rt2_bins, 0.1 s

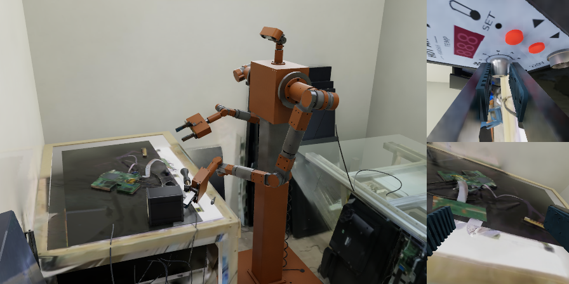R 388 -394 164, 93 1 -36, 12 -95 29, 88. L 540 221 60, 72 58 -37, -4 -49 -87, 17. Camera 945 1677 896, -32 -88 -34, -94 34 0

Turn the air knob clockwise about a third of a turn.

0 128 128 128 128 128 128 0 128 128 127 129 129 129 157
